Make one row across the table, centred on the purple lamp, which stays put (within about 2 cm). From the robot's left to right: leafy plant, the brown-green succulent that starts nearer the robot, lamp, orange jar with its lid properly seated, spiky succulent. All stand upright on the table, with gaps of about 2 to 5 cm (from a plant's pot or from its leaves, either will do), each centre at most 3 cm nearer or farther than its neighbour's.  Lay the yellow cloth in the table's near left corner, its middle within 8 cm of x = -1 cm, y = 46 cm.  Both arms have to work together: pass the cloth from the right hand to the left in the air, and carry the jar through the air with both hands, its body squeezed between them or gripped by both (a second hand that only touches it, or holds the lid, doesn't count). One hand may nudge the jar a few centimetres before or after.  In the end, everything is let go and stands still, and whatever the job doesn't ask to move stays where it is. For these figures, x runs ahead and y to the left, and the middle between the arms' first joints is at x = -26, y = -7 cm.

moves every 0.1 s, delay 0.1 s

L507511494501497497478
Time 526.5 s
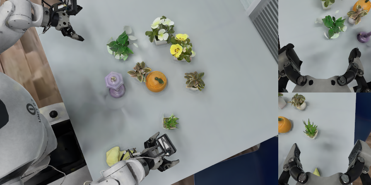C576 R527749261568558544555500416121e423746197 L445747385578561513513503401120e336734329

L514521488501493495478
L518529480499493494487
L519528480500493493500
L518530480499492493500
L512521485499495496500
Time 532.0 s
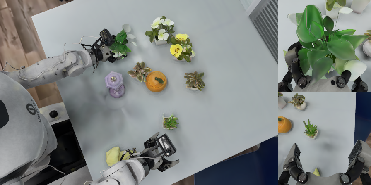C576 R527749261568558544555500416121e423746197 L481786379579538547551501414086e360742316

L470496510
L468498510
L464499512501501500490
L478499507
L477499508
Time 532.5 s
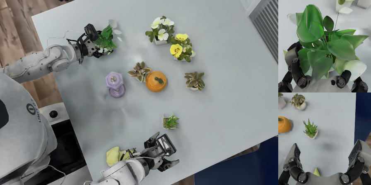C576 R527749261568558544555500416121e423746197 L464784385579539547550501414086e346738316

L474497508
L470500511
L477499508
L484504505
L489508504
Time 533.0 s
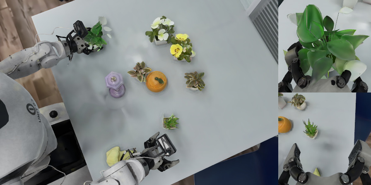C576 R527749261568558544555500416121e423746197 L452784389580539547550501414086e339735316

L491510502
L493508502
L495506502
L497505501
L499505500
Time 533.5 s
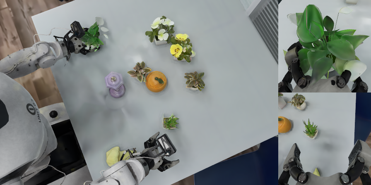C576 R527749261568558544555500416121e423746197 L449788390579539547550501414086e338734316

L500505500
L501505500
L501505499
L501503499
L501502498
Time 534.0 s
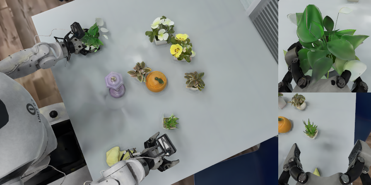C576 R527749261568558544555500416121e423746197 L449791390579538547551501414086e338735317

L500502498
L500502498
L500502498
L500502498
L500501498
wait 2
R497502499498495500495 L500501499499501501522
R493503499497490499495 L499501499499501501522
R491506495495487499500 L499500500500500500518
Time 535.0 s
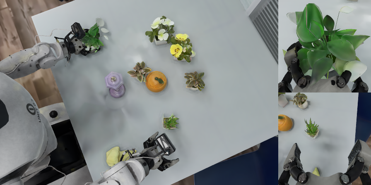C576 R526749261566559547559499419119e423746195 L449791390580539546550501413096e338734317

R488507494494483499500 L500497502
R488507493493482499500 L490492495
R489508493492483499500 L479486489
R490508494494485499500 L472484485
R492507494495488499500 L471483485
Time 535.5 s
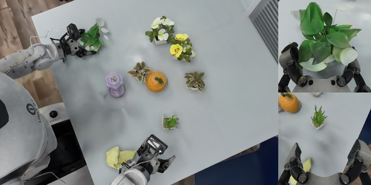C576 R520752260550563559581490442117e426742184 L443788386580539546550502413106e333731314

R492506495495489499500 L471483484
R496503497497493500500 L482490491
R495504497497492500500 L491483491500503501500
R492505497496488499500 L496471487500506501500
R494504496496489499500 L496470488501505501500
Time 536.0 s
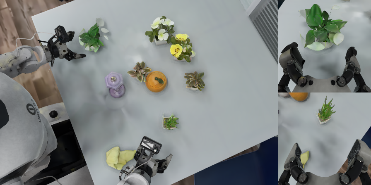C576 R516754259539567564590486460117e429738178 L434780380581540544547501412106e324723309

R494504495496489499500 L507473491501507501500
R493504496495488499500 L517472492500509502500
R493504496495488499500 L523468493501510502500
R496503498497493499500 L515479497501506500500
R495504498497491499500e512485485 L519486495501509501484
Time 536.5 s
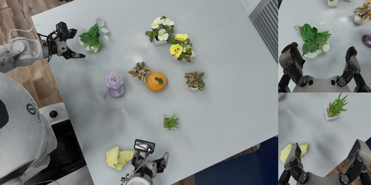C576 R512756257527571565596482480117e433734173 L439768374584543533536503407106e320720311

R489505498495485499500e518478479 L527489490500514503484
R493505495495489499500 L524486494501511501489
R493505496496489499500 L525494494501511502500
R489506497495485499500e520477485 L530502489500515503500
R494504497496490500500e520474483 L523499493501511501500
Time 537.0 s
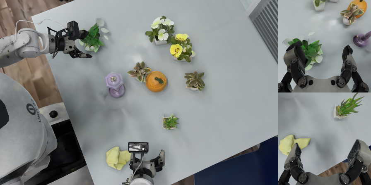C576 R507759256514575565598480503117e439727166 L451765369587547515515504401091e324725324

R493505495495489499500 L523502494501510502500
R490506496494485499500 L529506489500514504500
R494504497496489499500e517481493 L525502493501511502500
R495503497496489499500e518479492 L525502493501511502500
R490507494493485499500 L529506489500515503500
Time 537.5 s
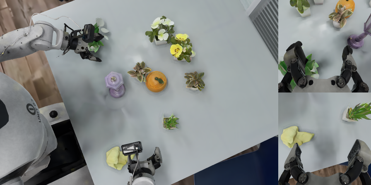C576 R503761255501580561594480526117e448716161 L463767364586551497494504400091e334731338

R493504497496489499500 L524502494500511501500
R494504496495489499500 L524503494501510502500
R491506496494485499500 L529507489501514504500
R495504494495489498500 L525502493500511502500
R496503493495489498500 L525502494500511502500
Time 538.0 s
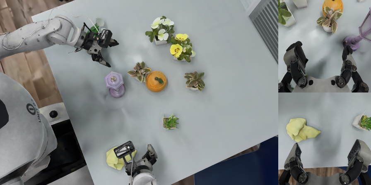C576 R498764254488584553586482548117e458703158 L475770359580556479472503404091e347734349

R491504496495485499500 L529506490501515504500
R495503495495488498500 L525502494501511502500
R496503493494486498500e521469509 L521500496500508501500
R492504494494483498500 L520504493500509502500e527492521
R491504494493480498500 L514501496501506501500e517490521
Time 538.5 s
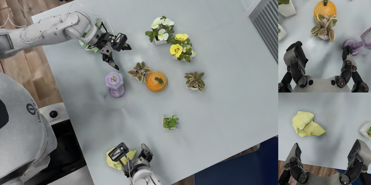C576 R493766252478588542572485568117e468689161 L487773354571559462453501412091e363735358

R491504494492480497500e525466522 L505499501
R493504494493481497500
R491504495494483498500
R495503496496490499500 Le498493511
R495503497496491499500 Le498491513
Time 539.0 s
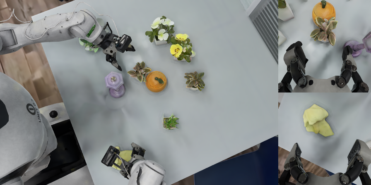C576 R487769250470593524546492589117e479676171 L490773353570560460450501414091e367732362

R494504497496490499500e511484517
R494503498497490499500e510484518
R496502497497492499500
R497501499498495500500
R496501499498495500500 Le498492510
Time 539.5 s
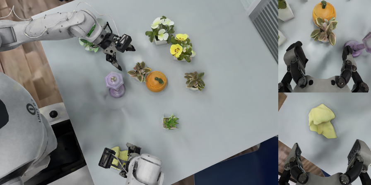C576 R485771249469594514532497595117e483670178 L490773353569560460449502414091e367731365

R496502498497493499500e507483518 Le499492511
R495503498497492499500e508479522
R498501497498495499500
R500500498
Re501495504
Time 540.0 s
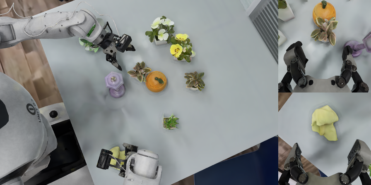C576 R483771248468595508523500597117e485665184 L490773353569560460449502414091e366729367

Re501495504
hold
hold
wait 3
R496512501500499500500 L506511497
R492524503500498500500 L513521493
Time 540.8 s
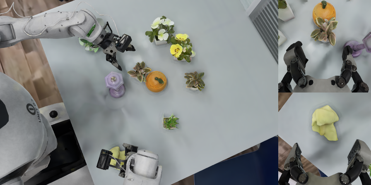C576 R483772248469595508522499597117e486664186 L490773353570560461450502414091e367729367

R489531502e510507524 L517528488
R490531502499498501500e510507526 L519528487
R493526498498498500500 L516524489
R495521499 L514519490
R496517500 L514514492
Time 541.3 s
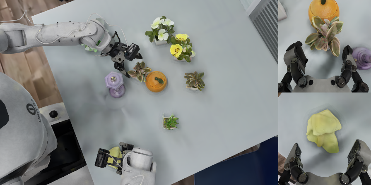C576 R479785250468595507520499598117e489669194 L498785348570560461450502414091e376732363

R498514500e504504513 L513511492
R498511500e503502513 L510509494
R499508498 L506507496e508498502
R500507500 L505506497e507497503
R500506500 L504505498
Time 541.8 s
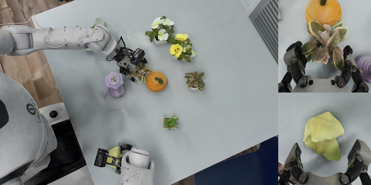C576 R477791250468594507520500598117e491671198 L503790345570560460450502414091e382733361

R500505500 L504505498
R500505500 L504504497
R500505500 L504505497
R500505501 L505504497
R500505501 L504504497
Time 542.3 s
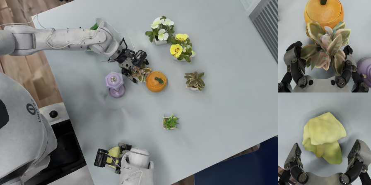C576 R477793250468594507520500598117e491672199 L505792344570560460450502414091e384732361

R501503501500499500460 L502502498500500500460
R501501501500500500460e501498505 L500502499500500500460
R501501501500500500460 L500501499500500500460
R501501498500500499460 L500501499500500501460
R501501498500500499461 L500501499500500501460
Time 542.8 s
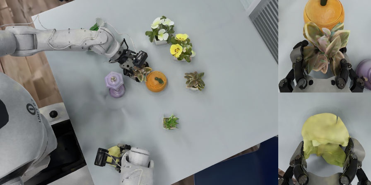C576 R477794250467594507520499598094e491673200 L506793344570560460450502414066e385732360

R501501498499500500461 L500501499500500500460
R501501498
R500501498
R500501499
R500501499
R500501498
R500501498
R500501499
R500501499
R500501498
R500501498
R500501499
R500501499
R500501498
R500501498
R500496499 L498491501
R500491499 L496482503
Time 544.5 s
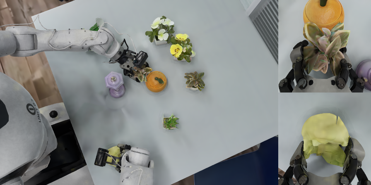C576 R477793250468594507520500598093e491672200 L506793344569560460450501414066e384733360

R500488499 L491475510500494499490
R500487499501500500466 L486473515500489499490
R500490499500500500474 L478479517499486499490
R499494499500500500484 L477482520500483498490
R499503498500500500491 L475486519500482499490
